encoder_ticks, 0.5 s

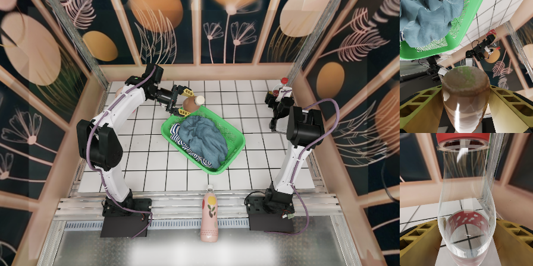R joints -11 126 59 58 0 0, 549 -438 104, 96 -23 -15, -23 -97 1, 69. L joints -18 109 99 -52 64 -94, 357 28 264, -9 -91 -40, 87 -26 42, 62. Camera -111 -2 849, 50 -1 -87, -2 -100 0
1918,3479,2721,2712,2045,2046,69,1845,3287,3170,1462,2773,983,62

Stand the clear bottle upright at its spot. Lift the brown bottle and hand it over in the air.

1918,3451,2694,2712,2045,2046,93,1845,3287,3170,1461,2773,983,21
